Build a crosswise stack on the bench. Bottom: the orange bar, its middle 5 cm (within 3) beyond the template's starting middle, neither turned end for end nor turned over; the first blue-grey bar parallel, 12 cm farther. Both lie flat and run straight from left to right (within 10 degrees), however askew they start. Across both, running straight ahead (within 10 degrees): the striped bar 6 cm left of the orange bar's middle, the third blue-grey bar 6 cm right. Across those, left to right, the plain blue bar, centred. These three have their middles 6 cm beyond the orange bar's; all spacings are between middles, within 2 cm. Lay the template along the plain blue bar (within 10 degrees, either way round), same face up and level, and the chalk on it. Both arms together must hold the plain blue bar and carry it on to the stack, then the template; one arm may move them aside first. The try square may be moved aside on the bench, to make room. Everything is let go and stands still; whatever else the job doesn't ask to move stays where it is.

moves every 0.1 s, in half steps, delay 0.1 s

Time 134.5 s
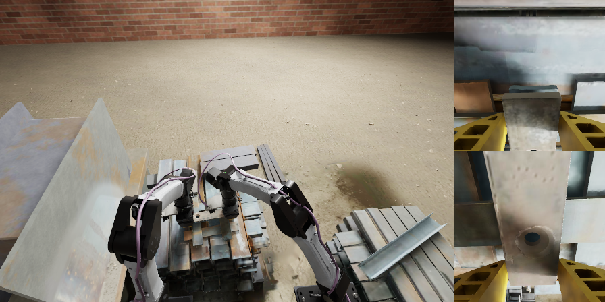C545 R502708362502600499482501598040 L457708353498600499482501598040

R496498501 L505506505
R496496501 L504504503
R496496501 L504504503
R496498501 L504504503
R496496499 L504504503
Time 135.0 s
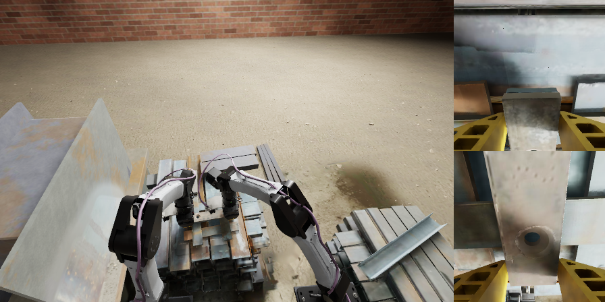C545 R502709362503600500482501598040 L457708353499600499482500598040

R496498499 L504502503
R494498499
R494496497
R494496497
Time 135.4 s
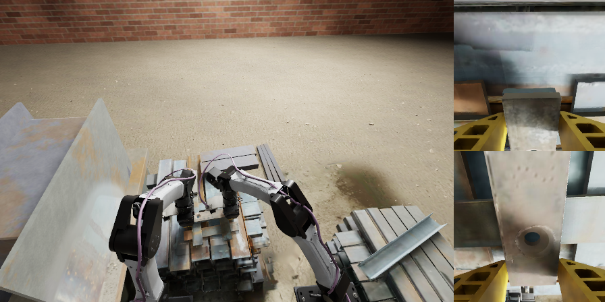C545 R502709362502600500482501598040 L457709354500600500482500598040

R494496497
R494496497
R494496497
R494496497
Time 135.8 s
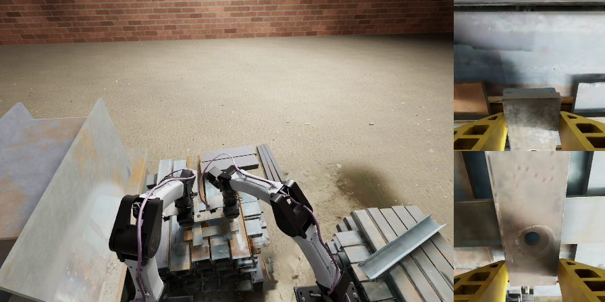C545 R502709362502600499482501598040 L457709354500600499482501598040

R494496497
R496496497
R496496497500498502520 L500498500500500500520
R494496497500498502520 L500498500500500500520
R494496497500498502518 L500498500500500502518
R504496501
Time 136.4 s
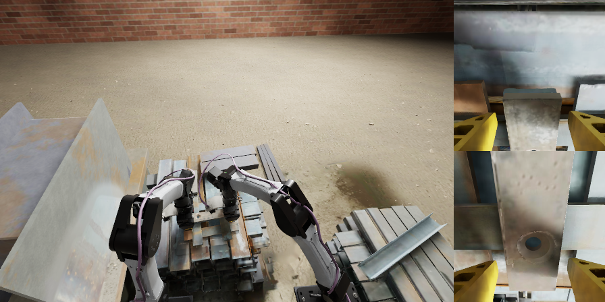C545 R501709362499600498479502598059 L457709354501600499481502598059

R508496501503508496500 L502496500
R508496501503508494500
R506482503503506496500 L498486498
R507468505503506496500 L498474498
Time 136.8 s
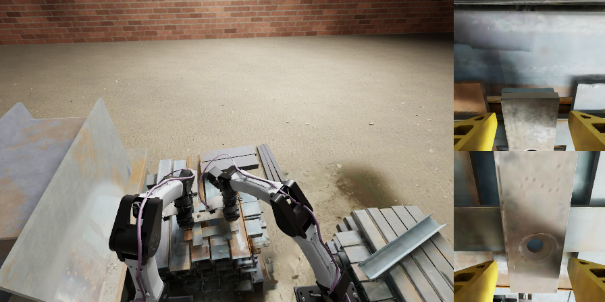C545 R501709362499600497479502598059 L457709354501600499481501598059

R506440503503504496500 L498446498
R503416505 L498422498
R505422505502506498500 L486406485502508502500
R510438502500508498500 L474398473504516503500
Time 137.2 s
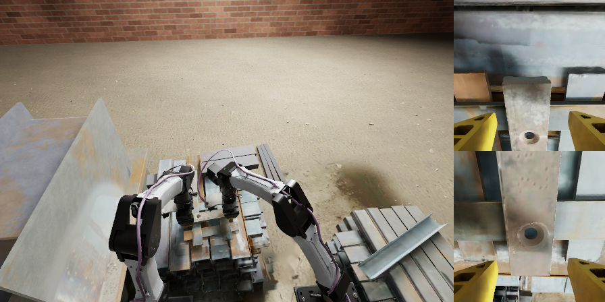C545 R500701363498600499480501598059 L457701355501600499482502598059

R514460499499510496500 L470416464502518502500
R511472504498516498500 L457426458500522502500
R508478512500524500500 L449432454497528504500
R507482519501530504500 L444428449498534502500
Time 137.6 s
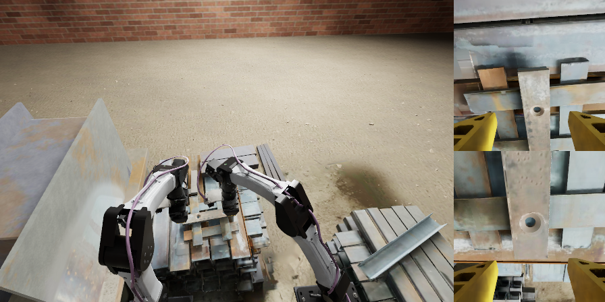C545 R500698363499600498484502599059 L452690351501600499491501600059

R507490516500524502500 L462442463500528502500
R507492519499528504500 L460444460502530502500
R502492523501532506500 L457444456502534502500
R500494524501536508500 L445438454502536502500
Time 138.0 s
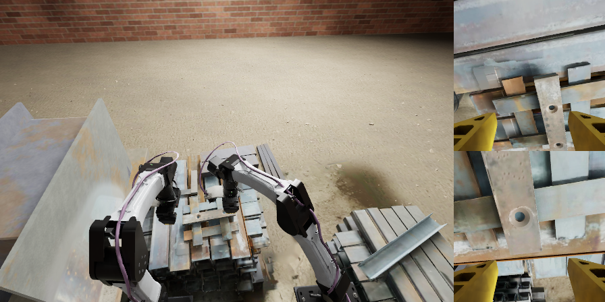C545 R502697365498600499495501600059 L447683346501600498503502600059

R498494532501542508495 L436442448504542503500
R497494538502548511495 L433456441504548503500
R494496533502538511500 L450474450502540502500
R496506532501542508500 L465488457500536502500
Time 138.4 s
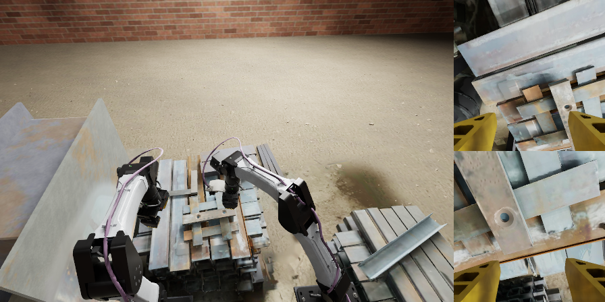C545 R502695369494600500513500599054 L436675340501600500518499598059

R496508536500546510500 L474498463498532502500
R495508542502552511492 L483502472498524502500
R495510548504556513492 L487500479500514502500
R495510550504558511492 L496498487502508502500
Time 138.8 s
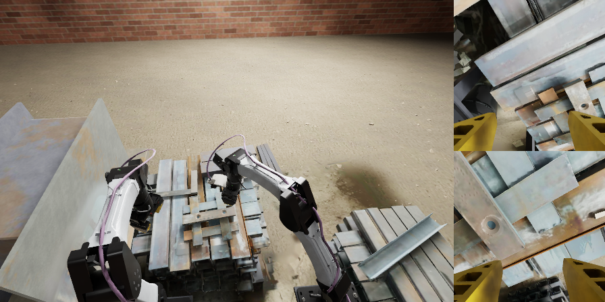C545 R503694373491600503534501594049 L432674336501600499531501595059

R493512550506558511495 L498498487
R493512552506560511493 L498498487
R495514552508560512500 L498500489
R498514555508560510494 L497498491
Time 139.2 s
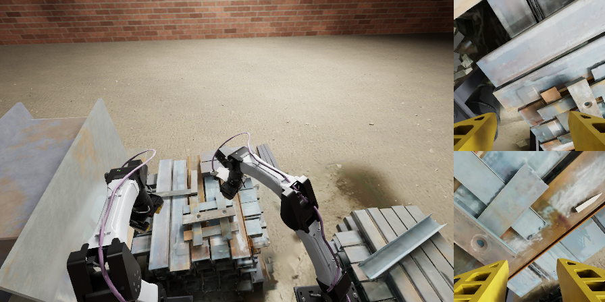C545 R503694378487599507557501582039 L432674335501600499533501594059

R500514557509560508500 L496500497
R502516557509560506494 L496502499
R502516559511562504500 L496502501
R502514559513562504494
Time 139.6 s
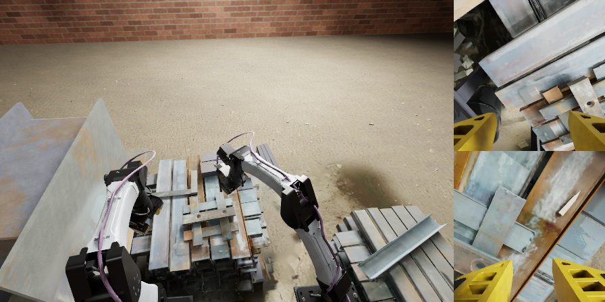C545 R504694383486598513577503564032 L432674334501600499534501594059

R503512562515562505495
R505510562516562503500
R507510564516562503500
R507512564516562501500
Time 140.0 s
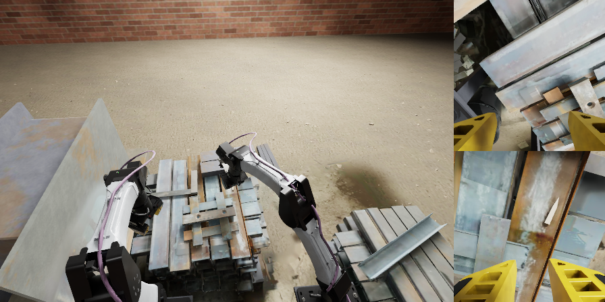C545 R504694388488597521591502541027 L432674334500600499534501594059

R509516561516562501500
R514528549513552498500
R516534537509540496500
R513536531507530495500
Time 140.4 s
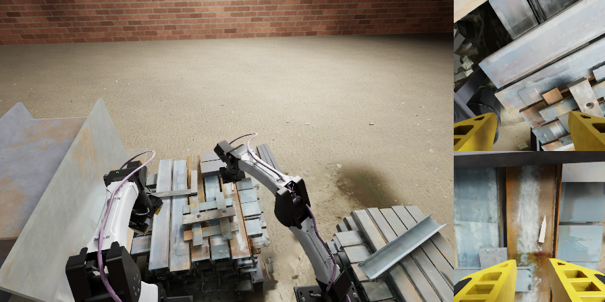C545 R504696394494596528599502516027 L432674335500600500534500594059

R509532530509524497500
R507526530509520497500
R505526527509516497500
R506532525507512497500
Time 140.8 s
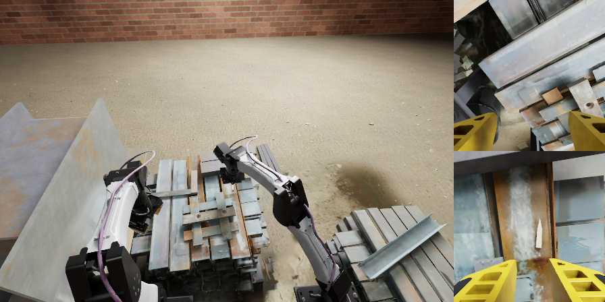C545 R504698396496595529600502508027 L432674335500600500534500594059

R506536523507508497500
R506534521507508495500
R509530518505506495500
R507522519507506495500
